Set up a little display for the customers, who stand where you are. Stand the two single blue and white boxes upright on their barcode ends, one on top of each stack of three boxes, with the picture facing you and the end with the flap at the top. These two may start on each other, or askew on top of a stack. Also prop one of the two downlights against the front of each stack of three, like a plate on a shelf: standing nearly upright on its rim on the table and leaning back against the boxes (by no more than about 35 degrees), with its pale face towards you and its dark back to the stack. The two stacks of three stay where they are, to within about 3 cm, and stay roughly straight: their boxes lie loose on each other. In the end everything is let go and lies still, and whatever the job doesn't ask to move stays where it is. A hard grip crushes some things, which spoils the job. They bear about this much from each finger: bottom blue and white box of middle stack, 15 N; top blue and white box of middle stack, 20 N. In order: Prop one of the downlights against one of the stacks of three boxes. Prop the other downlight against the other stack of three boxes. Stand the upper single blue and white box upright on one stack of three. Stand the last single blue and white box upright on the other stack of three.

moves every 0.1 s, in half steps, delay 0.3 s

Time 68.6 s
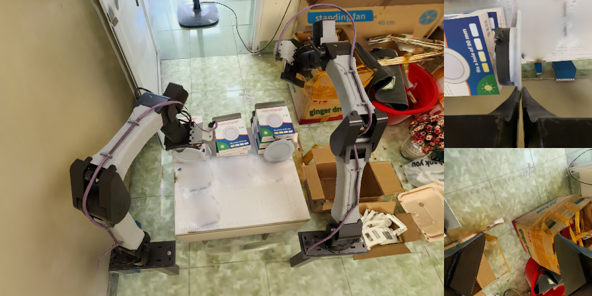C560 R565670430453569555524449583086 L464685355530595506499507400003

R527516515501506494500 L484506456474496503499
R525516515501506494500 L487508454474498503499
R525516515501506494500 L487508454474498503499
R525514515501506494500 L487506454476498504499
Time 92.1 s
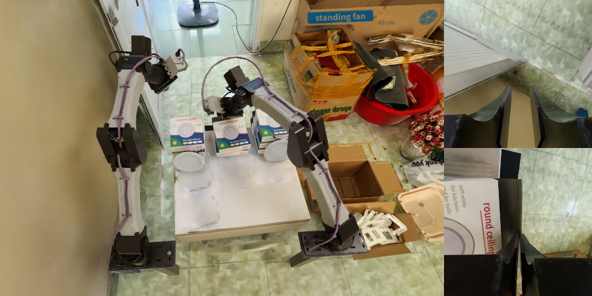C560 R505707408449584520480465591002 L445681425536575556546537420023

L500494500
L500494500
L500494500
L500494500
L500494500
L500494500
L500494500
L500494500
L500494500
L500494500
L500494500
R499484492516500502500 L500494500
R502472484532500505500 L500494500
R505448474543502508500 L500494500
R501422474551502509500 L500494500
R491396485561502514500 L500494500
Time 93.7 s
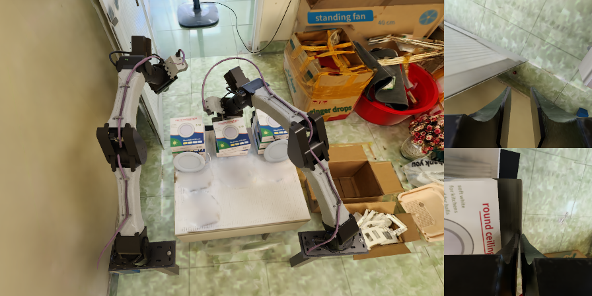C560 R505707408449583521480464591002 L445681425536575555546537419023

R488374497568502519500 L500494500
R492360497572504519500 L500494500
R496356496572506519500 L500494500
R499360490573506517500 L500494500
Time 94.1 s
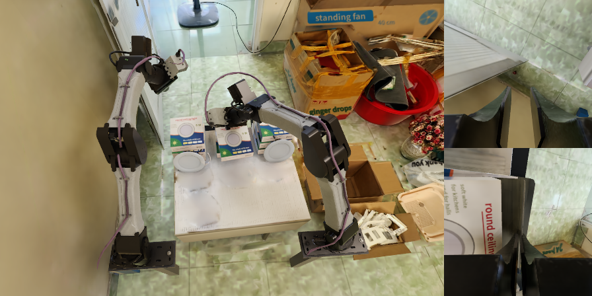C560 R508705400450580534480452585003 L445681425536575555546537419023

R502366482573508517500 L500494500
R503376472569510515500 L500494500
R503382466567510515500 L500494500
R504394456557510514500 L500494500
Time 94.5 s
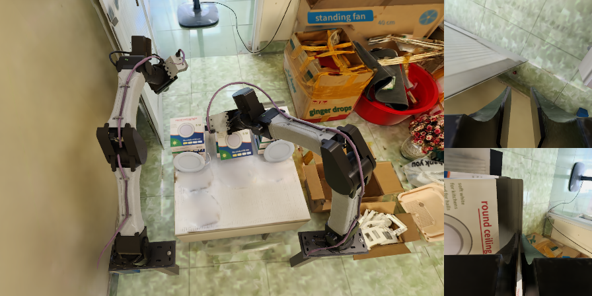C560 R508690394447564555484428568002 L445681425536575555546537419023

R509404451549510513500 L500494500
R510394457539508514500 L500494500
R511380467531508513500 L500494500
R518358486525506513500 L500494500
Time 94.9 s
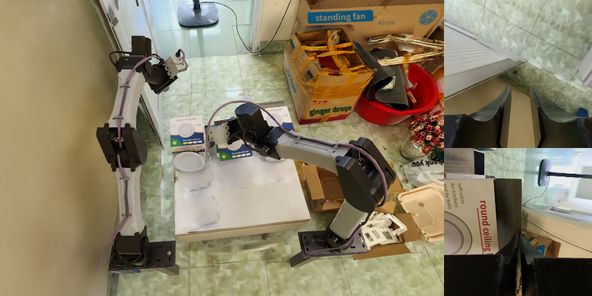C560 R508682386447550568486415551002 L445681425536575555546537419023

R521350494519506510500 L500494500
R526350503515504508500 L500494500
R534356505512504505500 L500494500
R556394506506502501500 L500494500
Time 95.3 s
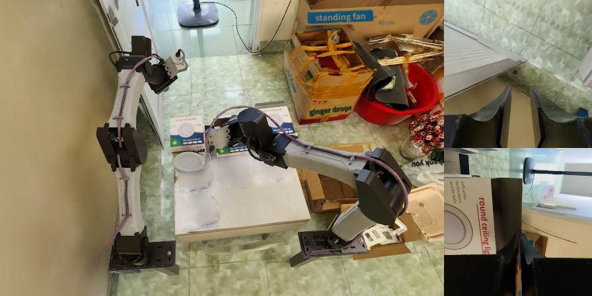C560 R509670380446541574490410543002 L445681425536575555546537419023

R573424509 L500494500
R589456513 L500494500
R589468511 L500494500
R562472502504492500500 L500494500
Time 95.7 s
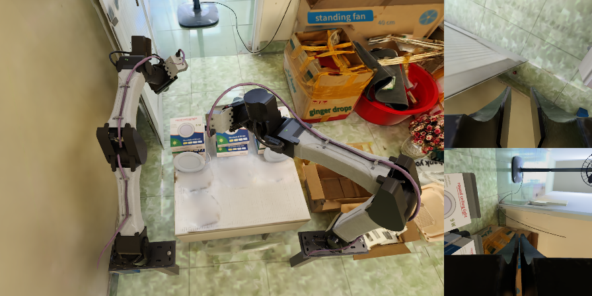C560 R512651382447536577494408540002 L445681425536575555546537419023

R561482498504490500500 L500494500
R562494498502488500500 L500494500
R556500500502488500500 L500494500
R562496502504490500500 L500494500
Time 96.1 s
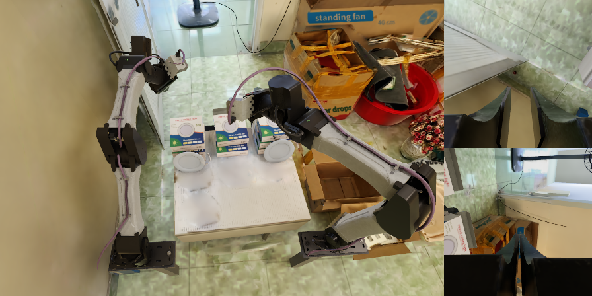C560 R527646387450538578495409541002 L445681425536575555546537419023

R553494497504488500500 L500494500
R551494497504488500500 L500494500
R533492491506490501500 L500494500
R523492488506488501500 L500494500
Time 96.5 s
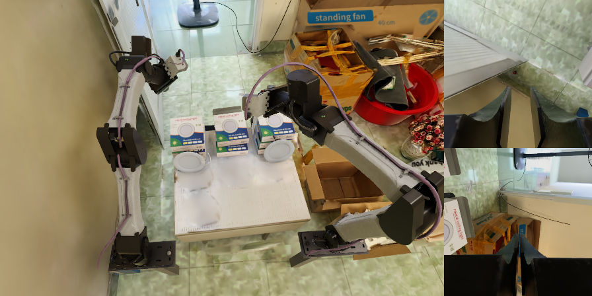C560 R538647389450539577495410543002 L445681425536575555546537419023

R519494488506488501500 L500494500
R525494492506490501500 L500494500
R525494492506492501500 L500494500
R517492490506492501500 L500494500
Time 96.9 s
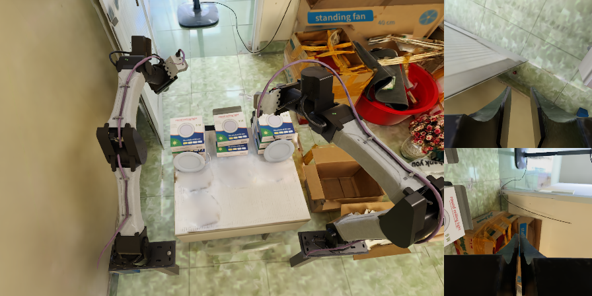C560 R544647391450540577495410543002 L445681425536575555546537419023

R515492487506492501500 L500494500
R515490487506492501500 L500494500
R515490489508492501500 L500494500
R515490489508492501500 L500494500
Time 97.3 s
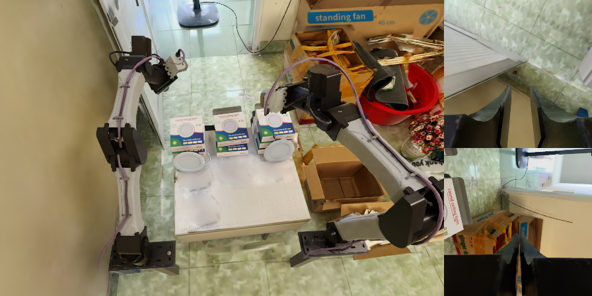C560 R549648392449540576495410544002 L445681425536575555546537419023

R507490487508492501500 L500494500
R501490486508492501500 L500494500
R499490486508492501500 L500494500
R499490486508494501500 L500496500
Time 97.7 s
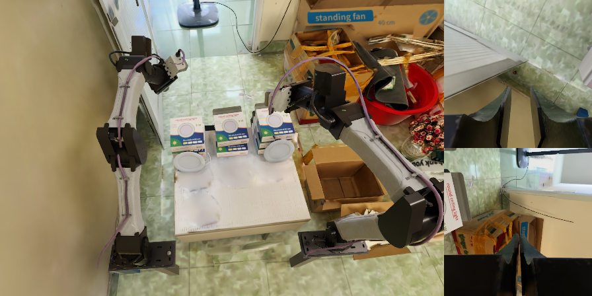C560 R551648393449541576495411544002 L445681425536575555546537419023

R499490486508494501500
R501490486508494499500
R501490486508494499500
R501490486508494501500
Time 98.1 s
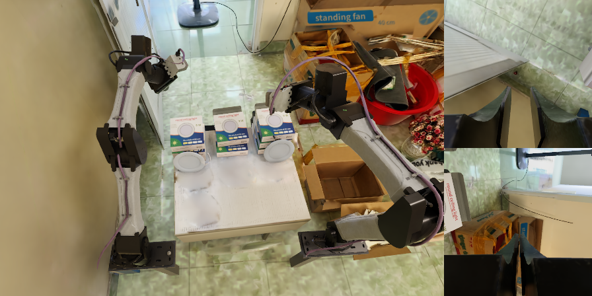C560 R551648393448540575495410544002 L445680425536575556546538420023

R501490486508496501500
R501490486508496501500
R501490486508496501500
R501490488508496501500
